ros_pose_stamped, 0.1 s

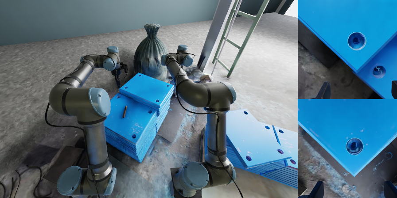R 759 -343 519, -5 7 -100, 97 25 -3, 87. L 694 165 542, -4 2 -100, -97 -25 3, 87. Camera -126 -62 1236, 68 -3 -73, -4 -100 1
right_pose: {position: {x: 0.7590, y: -0.3428, z: 0.5185}, orientation: {x: -0.614, y: -0.788, z: -0.011, w: 0.040}}
right_gripper: {position: 0.0873}
left_pose: {position: {x: 0.6937, y: 0.1647, z: 0.5416}, orientation: {x: 0.790, y: -0.613, z: -0.022, w: 0.004}}
left_gripper: {position: 0.0874}

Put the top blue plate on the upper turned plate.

right_pose: {position: {x: 0.7591, y: -0.3428, z: 0.5184}, orientation: {x: -0.614, y: -0.788, z: -0.011, w: 0.041}}
right_gripper: {position: 0.0848}
left_pose: {position: {x: 0.6937, y: 0.1646, z: 0.5418}, orientation: {x: 0.790, y: -0.613, z: -0.022, w: 0.004}}
left_gripper: {position: 0.0848}
